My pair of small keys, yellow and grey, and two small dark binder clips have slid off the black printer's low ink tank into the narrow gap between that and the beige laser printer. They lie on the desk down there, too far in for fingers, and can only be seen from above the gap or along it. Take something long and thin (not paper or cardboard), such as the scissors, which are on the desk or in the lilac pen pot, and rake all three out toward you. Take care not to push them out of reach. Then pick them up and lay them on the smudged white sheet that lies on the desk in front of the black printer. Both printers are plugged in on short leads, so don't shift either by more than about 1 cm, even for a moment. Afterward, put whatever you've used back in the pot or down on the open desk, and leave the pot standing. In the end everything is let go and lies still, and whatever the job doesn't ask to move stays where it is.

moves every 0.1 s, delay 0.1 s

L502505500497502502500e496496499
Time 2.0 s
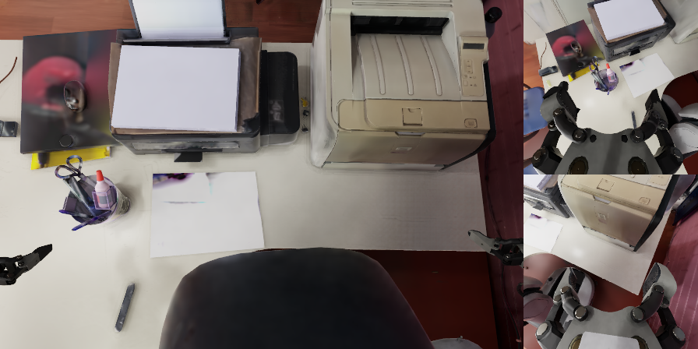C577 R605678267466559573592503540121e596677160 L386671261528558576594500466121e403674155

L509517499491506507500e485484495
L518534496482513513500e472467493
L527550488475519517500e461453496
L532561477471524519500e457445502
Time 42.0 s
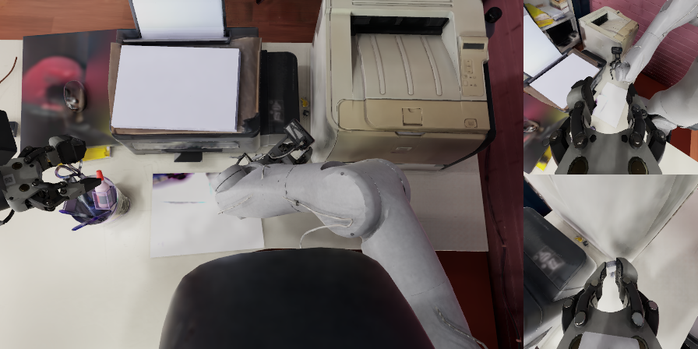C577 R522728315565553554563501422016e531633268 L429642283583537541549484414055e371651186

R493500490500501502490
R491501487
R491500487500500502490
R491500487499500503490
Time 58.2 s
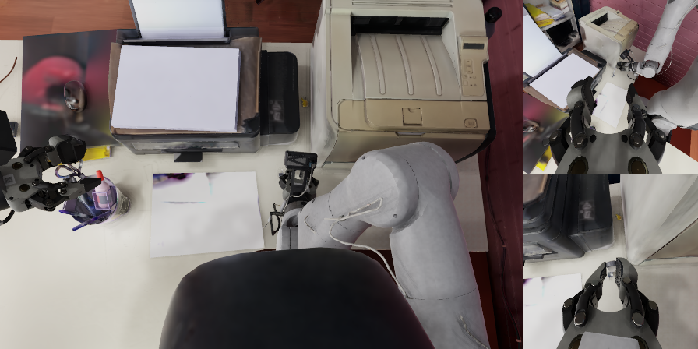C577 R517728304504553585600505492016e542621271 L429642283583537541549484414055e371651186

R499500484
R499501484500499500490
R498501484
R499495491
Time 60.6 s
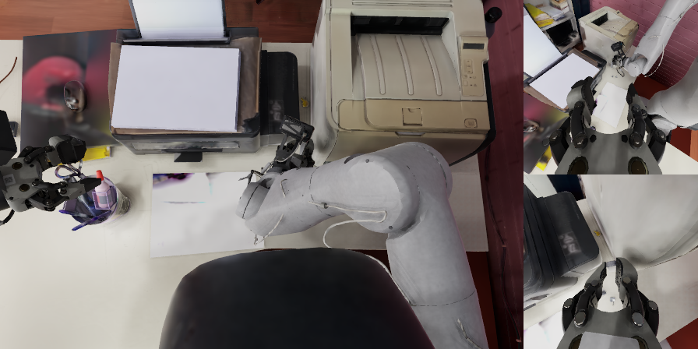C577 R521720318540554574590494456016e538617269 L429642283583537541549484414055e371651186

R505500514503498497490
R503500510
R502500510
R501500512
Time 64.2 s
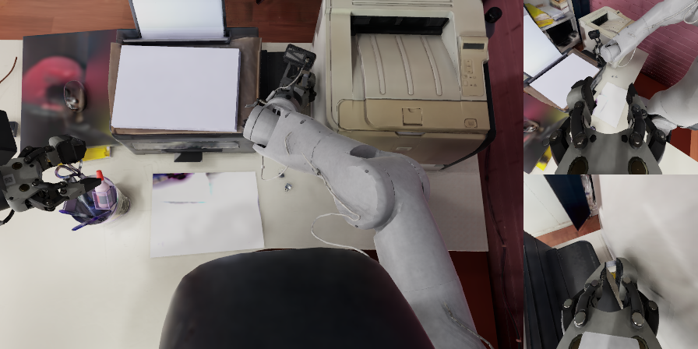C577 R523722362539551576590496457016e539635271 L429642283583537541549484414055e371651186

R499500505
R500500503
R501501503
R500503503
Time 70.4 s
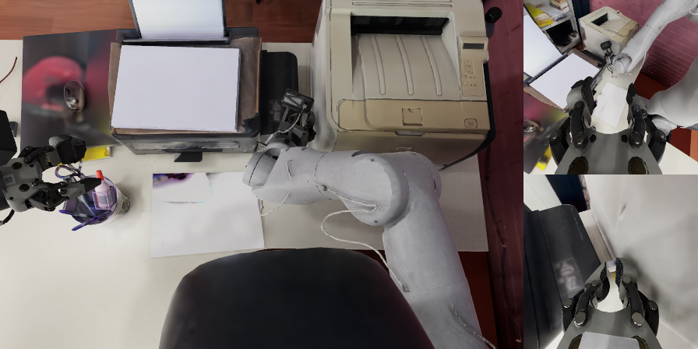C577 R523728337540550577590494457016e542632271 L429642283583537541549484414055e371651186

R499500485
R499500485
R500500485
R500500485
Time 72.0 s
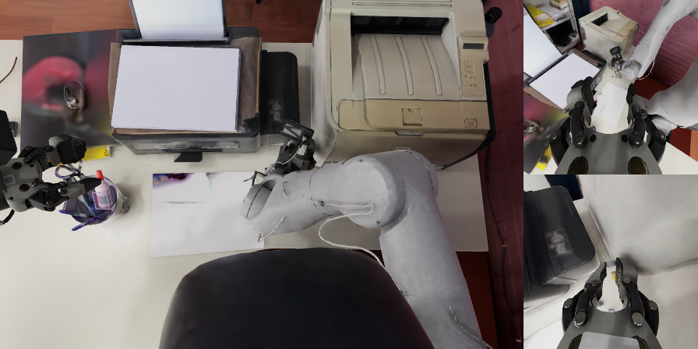C577 R523728320542549576590493456016e539628271 L429642283583537541549484414055e371651186

R498500495e490496497
R498500495
R500500496
R500500496
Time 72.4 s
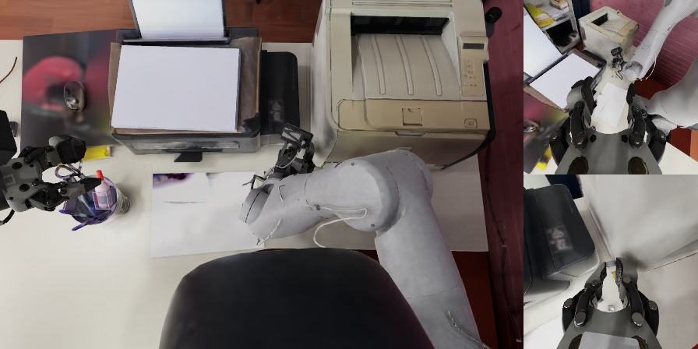C577 R522728318541549577590493456016e537627270 L429642283583537541549484414055e371651186

R500500495
R500500495
R499500495500500499490
R499500496e492498498
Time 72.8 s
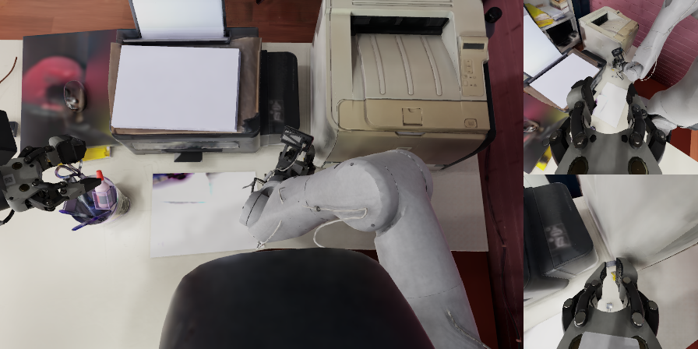C577 R523728316542549576589492456016e536627270 L429642283583537541549484414055e371651186

R498500496e492498498
R499500496
R500500496
R500500497
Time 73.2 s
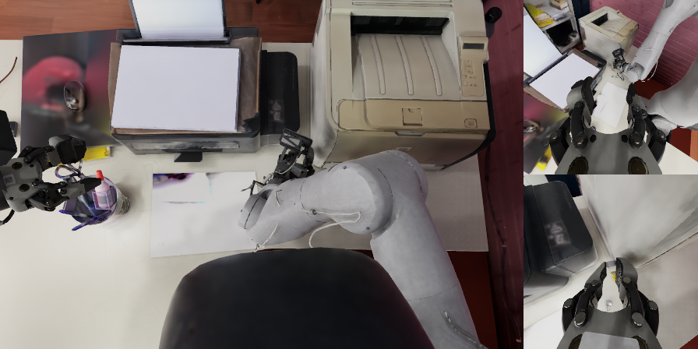C577 R522728315542549576589492456016e535627269 L429642283583537541549484414055e371651186

hold
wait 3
R502500494500499502490
R503500488500497504490
R504500486500497505490
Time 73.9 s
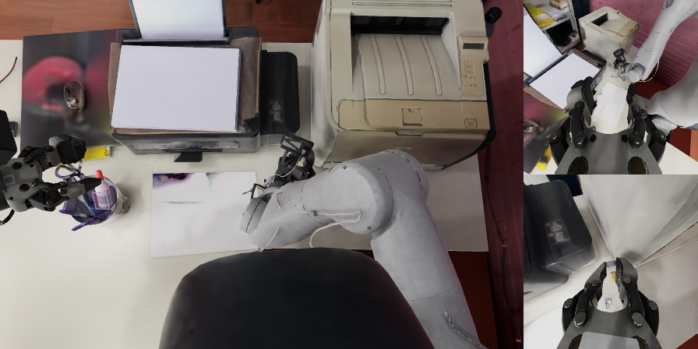C577 R522728312539550578591495458016e536626269 L429642283583537541549484414055e371651186

R505500485500497505490
R505500486499496505490
R504500491499497503490e500492499
R504499492500497502490e498492499
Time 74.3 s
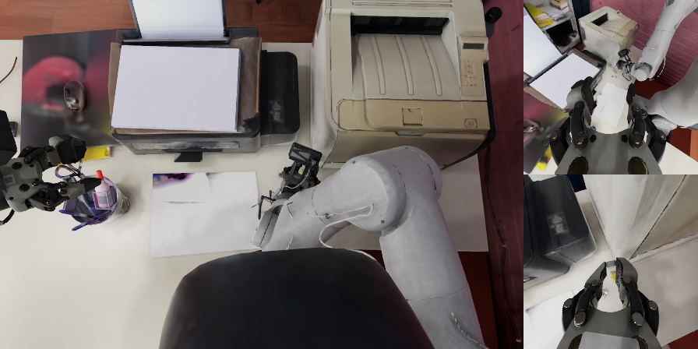C577 R524728307532553579592501462016e538623270 L429642283583537541549484414055e371651186

R502499491500494503490
R503500490500494503490
R505500491500495503490
R504500492500495502490
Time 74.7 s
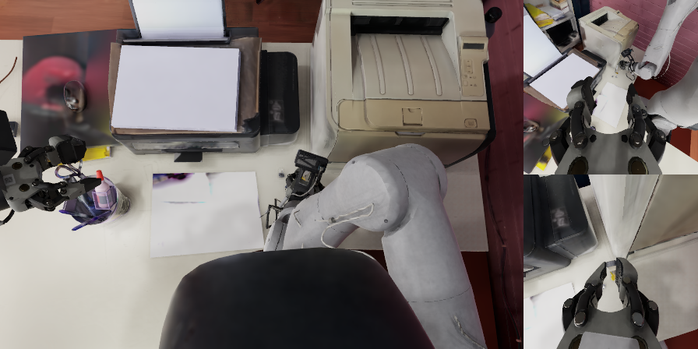C577 R524728303522554581595506470016e539621270 L429642283583537541549484414055e371651186

R504499493500496502490
R503493497
R503488501
R501485504
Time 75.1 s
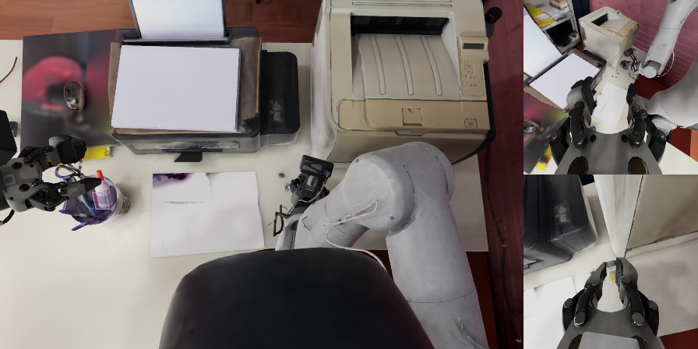C577 R526727301519555582596507473016e540619270 L429642283583537541549484414055e371651186

R500485503e499482496
R500487502e498485496
R499493502
R499498501
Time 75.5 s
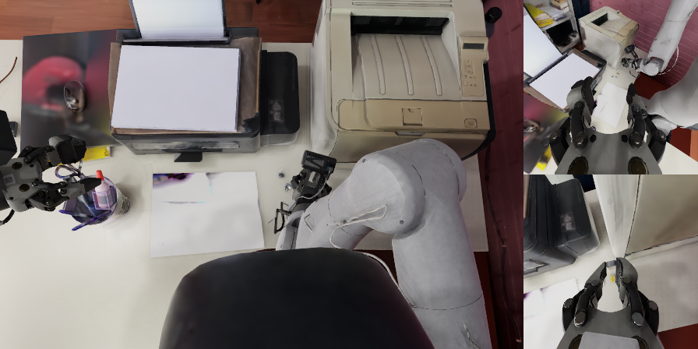C577 R526722302519554582596508473016e540614269 L429642283583537541549484414055e371651186

hold
hold
R498500501499499500490e500498500
R494501503499496501490e500496499
R488500506498492502490e500493498
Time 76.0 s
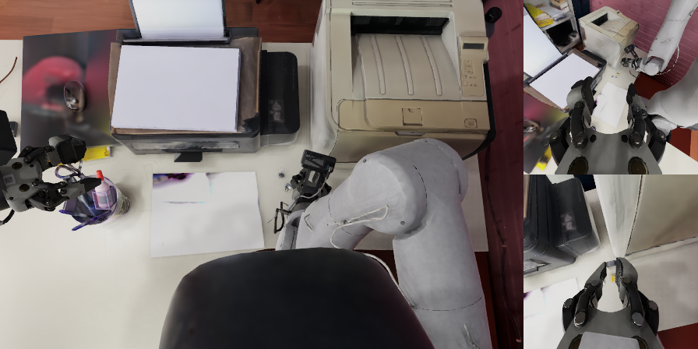C577 R524722302516555582597508475016e540612268 L429642283583537541549484414055e371651186

R485502507496488502490e501489497
R482501508496485502490e501486496
R481501506495483501490e501484495
R480500503493480500490e501482493
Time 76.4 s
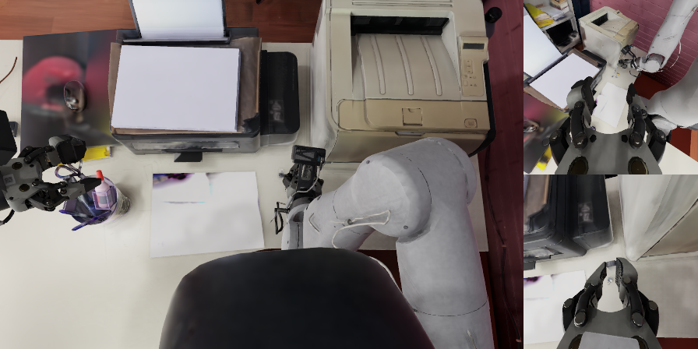C577 R517723304500561580599510493016e541608267 L429642283583537541549484414055e371651186

R482500500492478498490e501479492
R488500496491477495490e501479491
R495501491490476492490e501479490
R504501488490477489490e501479489
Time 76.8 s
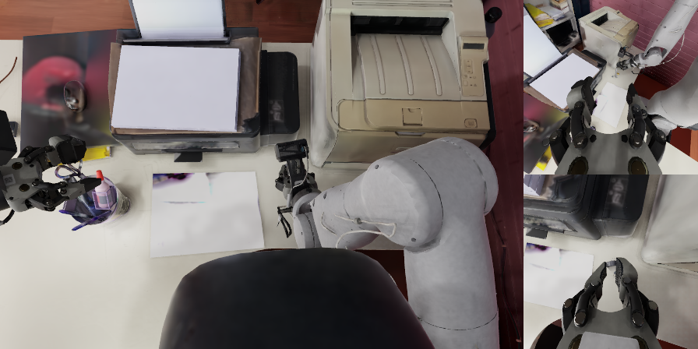C577 R510724300476573564595506530016e541600264 L429642283583537541549484414055e371651186

R513501486491478486490e501479489
R522501485491479484490e501480488
R531500485491480483490e501481488
R537497487492482482490e501482487
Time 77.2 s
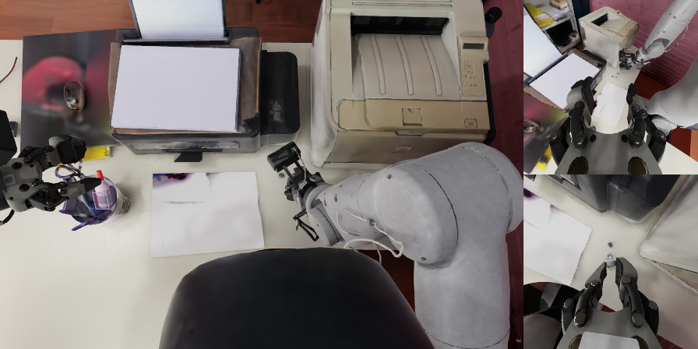C577 R518725293476586544580493559016e542592259 L429642283583537541549484414055e371651186

R541495489493485481490e501483488
R540493492494487482490e500485489
R538492495496490483490e500488490
R534492497497492486490e500490492
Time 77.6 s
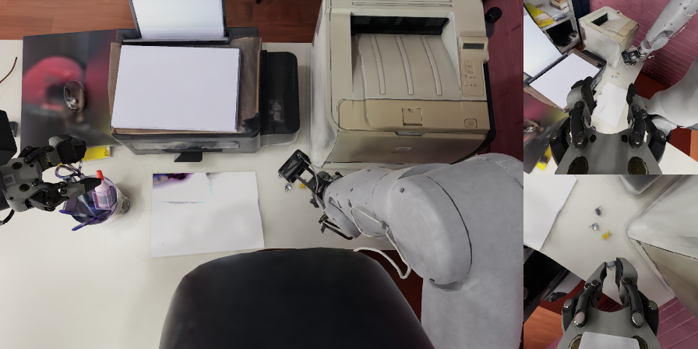C577 R532723289490594533565481574016e542586255 L429642283583537541549484414055e371651186

R526493498498494490490e500493494
R517495500499497494490e500496496
R507498500500499497490e500498498
R503499500
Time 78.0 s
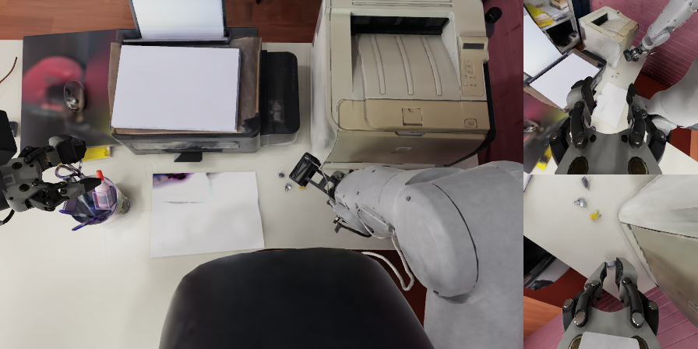C577 R541721289499595531556475579016e542584253 L429642283583537541549484414055e371651186

hold
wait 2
R502506497497498498490e501504504
R506520490489493495490e502514513
R513535481482487491490e504527522
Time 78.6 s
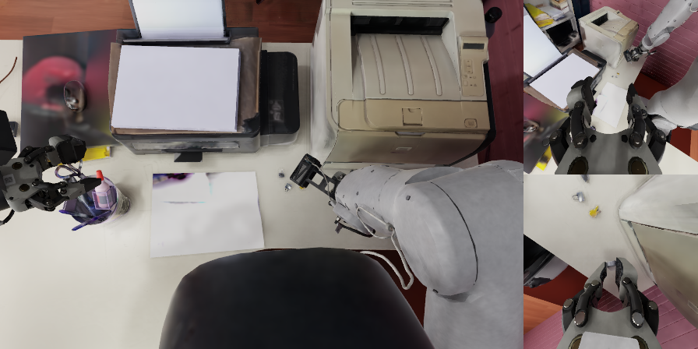C577 R542723288501596527553476582016e543586254 L429642283583537541549484414055e371651186

R526541478478484487490e505536527
R534540477478483484490e506540527
R536533485483484485490e505537522
R524521490489490490490e503526514
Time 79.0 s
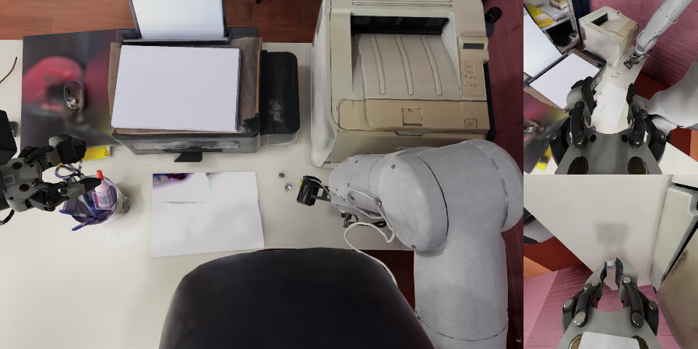C577 R555738279521598499525496597016e544598263 L429642283583537541549484414055e371651186

R511509496495496496490e502512506
R502503500
hold
hold
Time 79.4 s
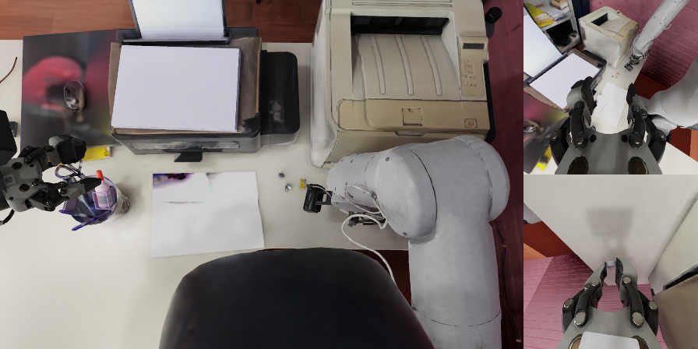C577 R558741278525597496521499598016e544603266 L429642283583537541549484414055e371651186

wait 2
R500506500
R499512500
R499515500
R499511500e510511506
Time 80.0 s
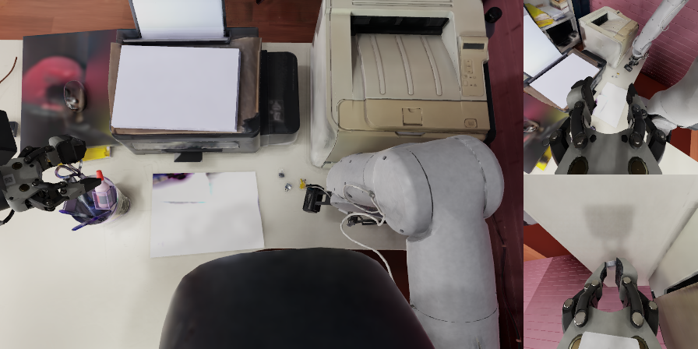C577 R558744279525597496521499598016e545606267 L429642283583537541549484414055e371651186

R498511500e512511506
R496513500
R496514499
R497512499
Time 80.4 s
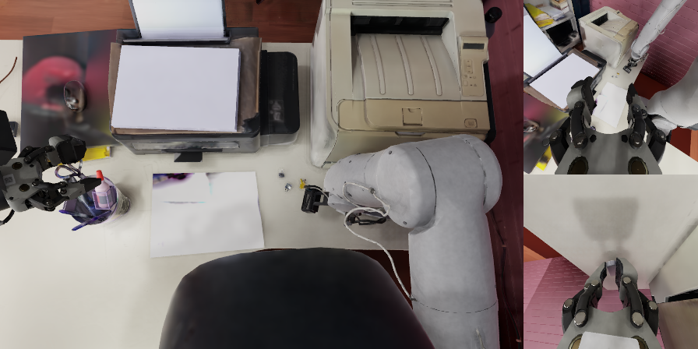C577 R557748279525597496521499598016e547610269 L429642283583537541549484414055e371651186

R497511499
R497510500
R498506499e506507502
R499504499e508504502
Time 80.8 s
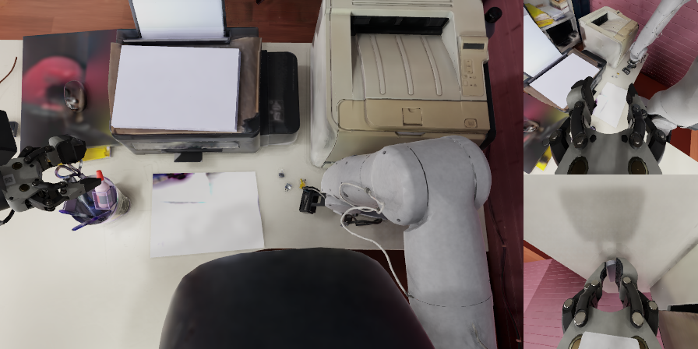C577 R557752279525597496521499598016e547614270 L429642283583537541549484414055e371651186

R499504500
R499503499500501500519
R499501499500501500519
R499500499500500500515
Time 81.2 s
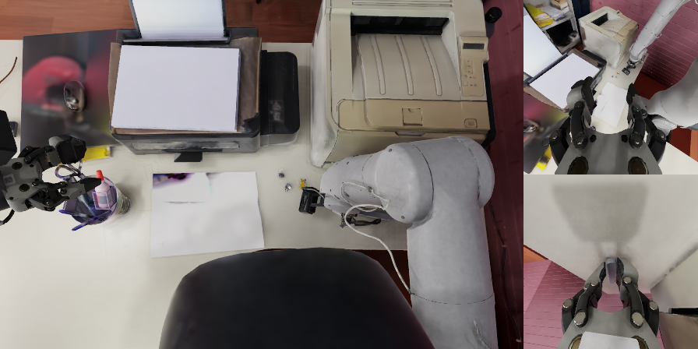C577 R556753279525597496521499598024e549615271 L429642283583537541549484414055e371651186

hold
hold
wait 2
R500494500
R500488500
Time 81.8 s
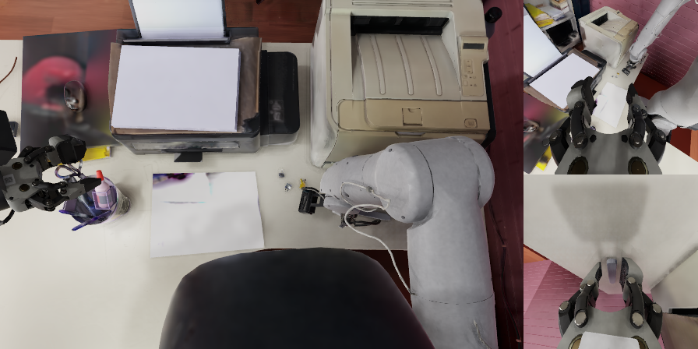C577 R556753279525597496521499598033e549615271 L429642283583537541549484414055e371651186

R500485501
R500484501
R500486501
R500492501
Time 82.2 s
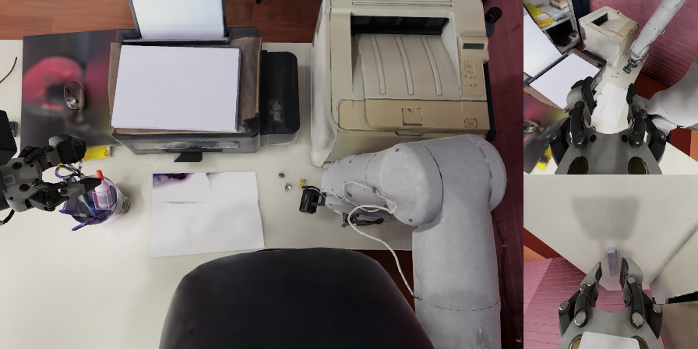C577 R556747279525597496521499598033e549610270 L429642283583537541549484414055e371651186

R500498500
hold
hold
R498500500500499500500e500500500
R494501502500496501500e499501500
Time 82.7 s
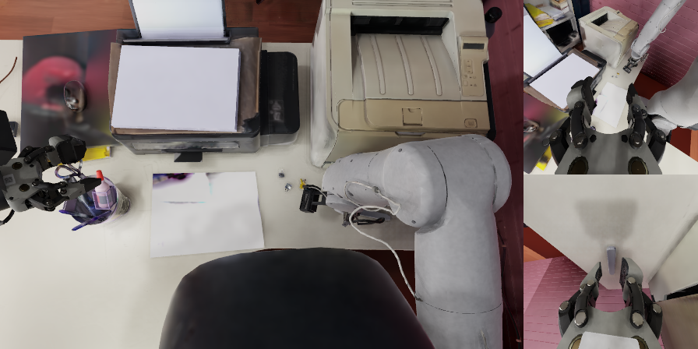C577 R556746279525597496521498598033e549609269 L429642283583537541549484414055e371651186

R487502505499490503500e499502501
R481504507498485504500e498503501
R475504509498482505500e497505501
R471505509498479505500e497505501
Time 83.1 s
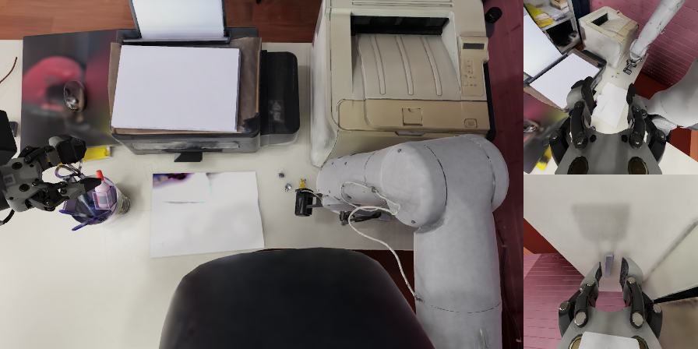C577 R551747281522597498504501600033e549609269 L429642283583537541549484414055e371651186

R469504510499476505500e496506501
R467504510499474506500e496506501
R466503510499473505500e496506501
R466502510499472503500e496507501
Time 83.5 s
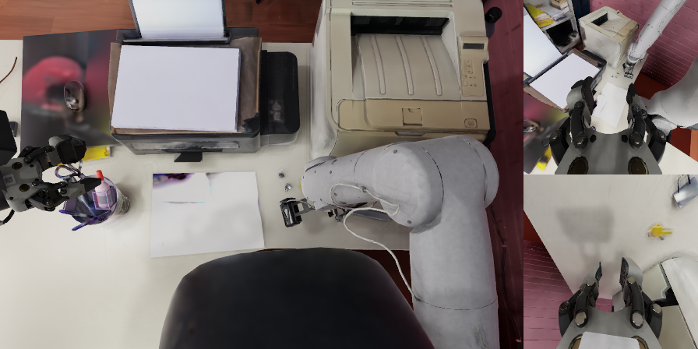C577 R537749286515599504463502593033e547612270 L429642283583537541549484414055e371651186

R466501510499473503500e496507501
R468500511500474503500e496507501
R471499512502475502500e497506501
R473499511502477501500e497506501
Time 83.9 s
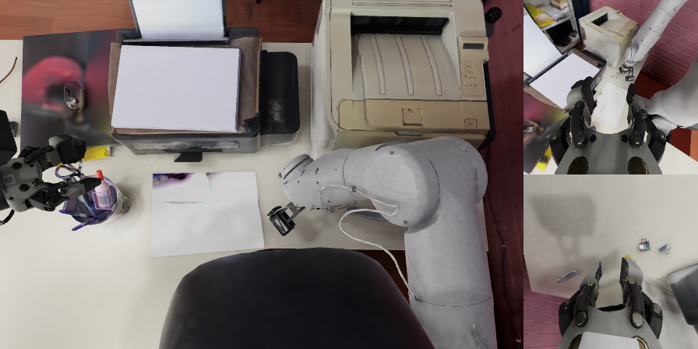C577 R526749290510599508433501574033e546614270 L429642283583537541549484414055e371651186

R475498510502480500500e496506501
R478498510503483500500e497505501
R482498508502486500500e497504501
R488498506501490499500e498503500
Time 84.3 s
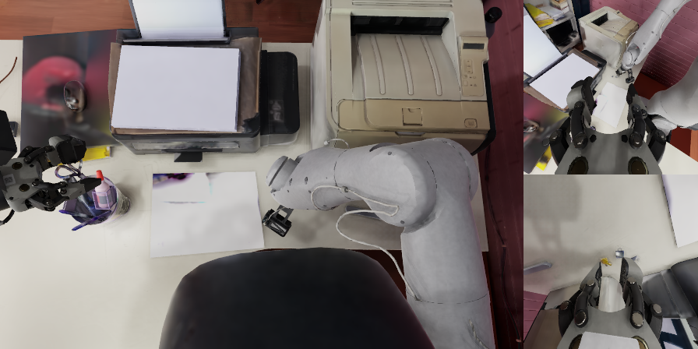C577 R517748294507599514415499552033e545616270 L429642283583537541549484414055e371651186

R492499504501495500500e499502500
R496500501e499501500
hold
hold
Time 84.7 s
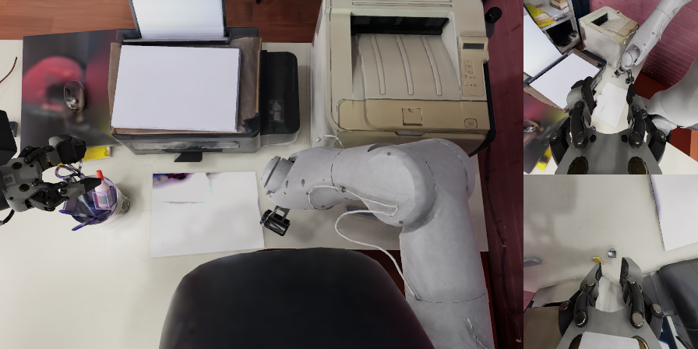C577 R514747296506599516411498546033e545617270 L429642283583537541549484414055e371651186

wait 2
R500505501
R501510503
R501512502
R500511502
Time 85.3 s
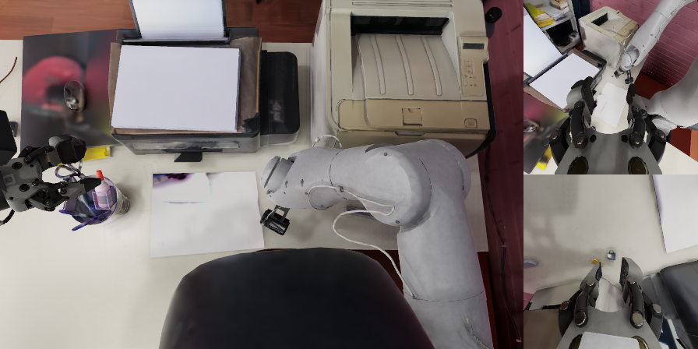C577 R514750297506598516411498546033e544619271 L429642283583537541549484414055e371651186

R500510501e505513503
R500509500e507512503
R500507499
R500503500500500500467
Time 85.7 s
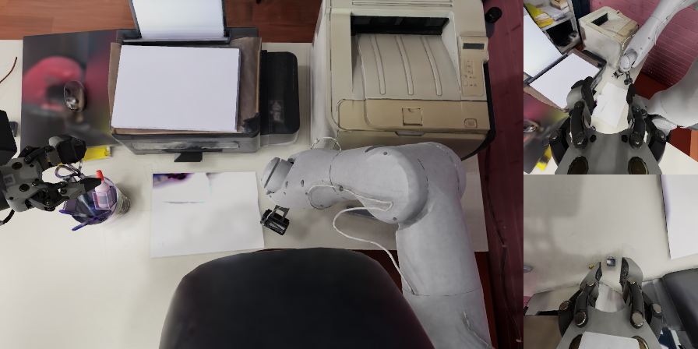C577 R514753297506599516411498546033e545623272 L429642283583537541549484414055e371651186

R501501501500500500467
R501500501500500500480
R501500500500500500487
R500500500500500499487
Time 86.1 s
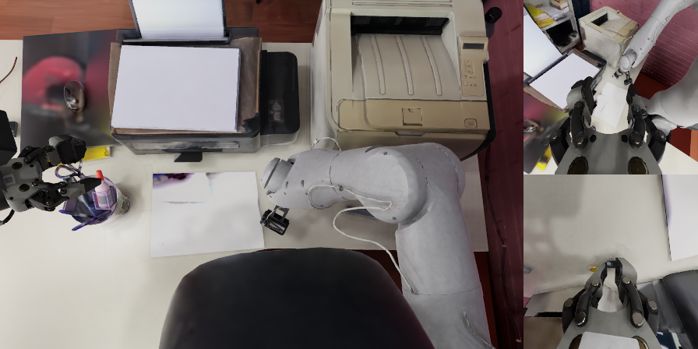C577 R514754297506599516411498546014e545623272 L429642283583537541549484414055e371651186

R500500500500500499487
R500494500
R500488500
R500484501
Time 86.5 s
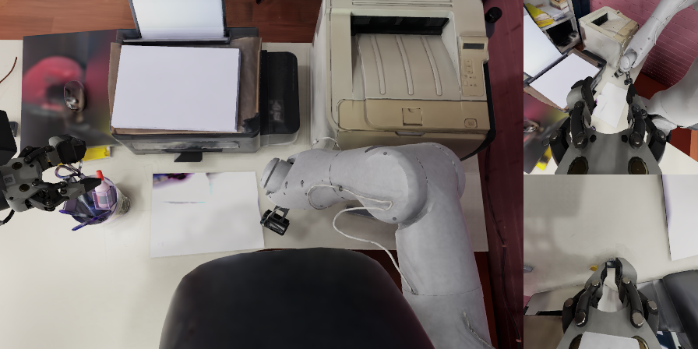C577 R514752296507599516411499546014e545622272 L429642283583537541549484414055e371651186

R500484501
R500486501
R500492501e507496500
R501498500e506500501
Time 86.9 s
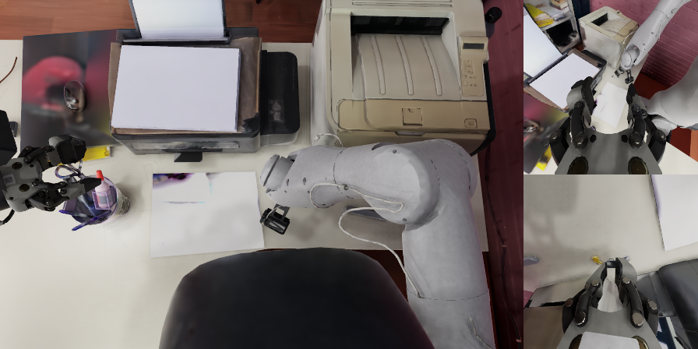C577 R514746297507598516411499546014e547618271 L429642283583537541549484414055e371651186

hold
hold
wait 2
R489502499500497500490e496505500
R461505497500491500490e484518500
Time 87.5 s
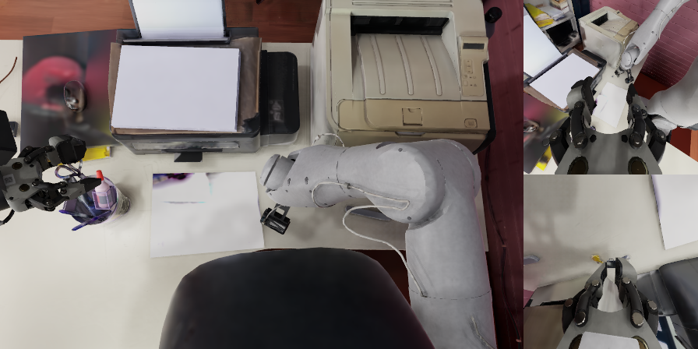C577 R514747297507598516411499545014e546619271 L429642283583537541549484414055e371651186

R429508493500485500490e471531499
R411508486500483501490e463539495
R416505481499486502490e466537492
R442502483499491502490e476525493
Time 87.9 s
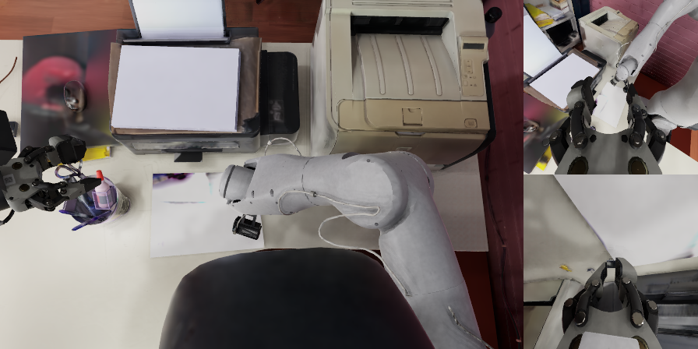C577 R484749292504598518403500524014e537630270 L429642283583537541549484414055e371651186

R474501491499497502490e489511496
R494501497
hold
hold
